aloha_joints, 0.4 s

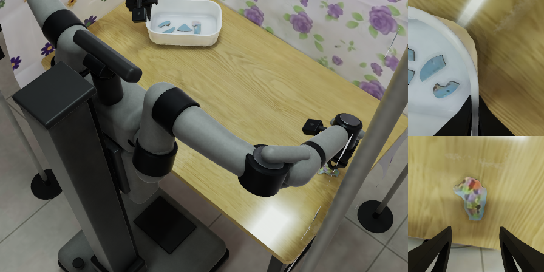R joints -69 86 -72 -94 -3 -11 -67, 409 -434 63, 0 -1 -100, 98 18 0, 49. L joints -76 71 -78 -84 -16 -43 -55, 449 338 66, 7 -11 -99, -65 75 -13, 5. Torso joints 469. Base. Camera -360 -637 1260, 41 37 -84, 67 -74 0
[-1.331, 1.241, -1.363, -1.466, -0.276, -0.757, -0.955, 0.06, -1.201, 1.492, -1.263, -1.646, -0.057, -0.198, -1.176, 0.55, 0.469, 0.000, 0.000, 0.000]

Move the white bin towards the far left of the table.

[-1.337, 1.241, -1.381, -1.511, -0.205, -0.561, -0.955, 0.00, -1.201, 1.492, -1.263, -1.646, -0.057, -0.198, -1.176, 0.55, 0.469, 0.000, 0.000, 0.000]
